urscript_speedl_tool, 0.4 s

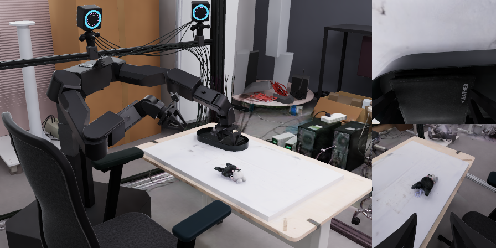R -14 579 1560, 83 51 -22, -26 0 -97, 45. L 208 774 1857, 11 99 5, -69 3 73, 89. Camera 797, 0 34 94, 100 0 0

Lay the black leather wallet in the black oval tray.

speedl(in_tool([0.000, 0.000, 0.000, 0.00, 0.00, 0.00]), a=5) # right
rq_move(137) # right
speedl(in_tool([0.003, -0.003, 0.004, 0.01, 0.02, 0.00]), a=5) # left
rq_move(134) # left
